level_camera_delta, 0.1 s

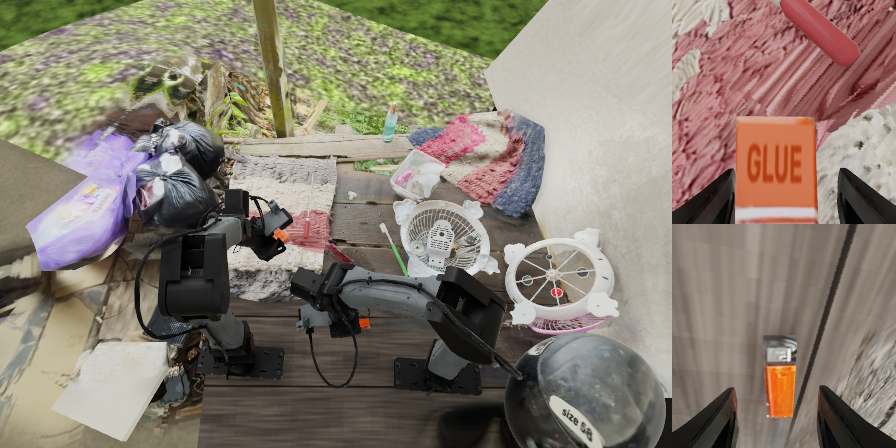R 42 904 258, 11 99 2, -15 0 99, 45. L -145 925 487, 42 85 32, 65 -3 -76, 58. Camera 957, 2 86 51, 100 -2 0

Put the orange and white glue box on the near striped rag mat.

R504537500500498500495 L497496503501499502501
